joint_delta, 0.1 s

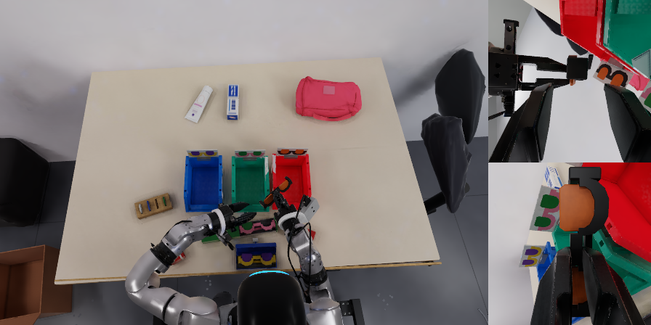R joints -24 -12 9 -34 96 9 -62, 331 -57 135, 89 28 -36, -24 -38 -89, 9. L joints -44 62 -36 -18 90 -27 15, 288 25 131, 39 -87 -32, 74 50 -45, 39. Camera 33 38 1035, 41 0 -91, 0 -100 0

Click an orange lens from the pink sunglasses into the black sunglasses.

R512567540472403438438491 L499500500500500501500501
